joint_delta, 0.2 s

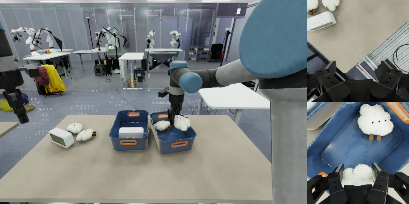R joints -168 -68 95 -117 -90 -46, 568 -151 138, 0 0 -100, 85 -53 0, 54. L joints -205 -116 116 -89 -89 19, 332 405 305, -1 2 -100, -69 -73 -1, 85. Camera -78 -36 558, 90 0 -44, 0 -100 0

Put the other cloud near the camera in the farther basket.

R501500498500500501477
